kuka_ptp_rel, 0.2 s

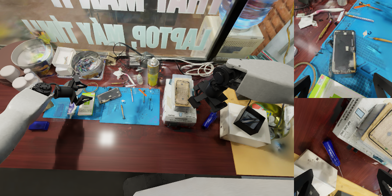R joints -42 -70 65 123 18 -35 79, 398 -266 237, -1 0 -100, 96 28 -1, 89. L joints 39 51 -60 -67 31 0 54, 638 282 123, 21 -73 -65, -96 -28 0, 88. Torso joints -189. Base. Head -12 62. Camera 170 47 818, 46 -10 -88, -21 -98 0

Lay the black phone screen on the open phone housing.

END
